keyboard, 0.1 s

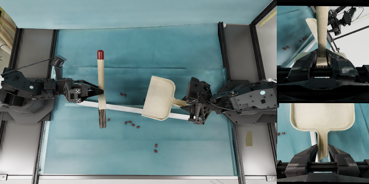R 194 677 130, -52 85 11, 26 3 97, 25. L -120 605 164, 98 19 8, 21 -85 -48, 18. Camera 795, 3 97 25, 100 -3 0

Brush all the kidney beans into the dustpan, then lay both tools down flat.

R> d4 s15 x25 L> d1 f1 s8 i3 e1 l1 x18
